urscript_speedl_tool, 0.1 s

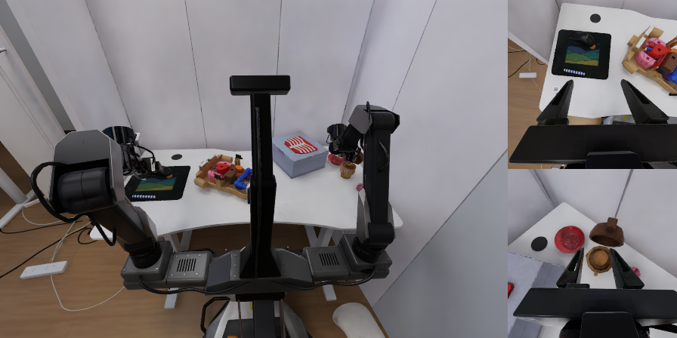R 445 549 828, 62 55 56, 66 1 -75, 44. L -373 449 592, -13 66 74, 98 -1 18, 81. Camera 673, 0 61 80, 100 0 0

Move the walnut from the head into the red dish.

speedl(in_tool([-0.002, -0.001, 0.003, 0.00, 0.00, 0.00]), a=5) # right
rq_move(131) # right
speedl(in_tool([0.000, 0.000, 0.000, 0.00, 0.00, 0.00]), a=5) # left
rq_move(27) # left
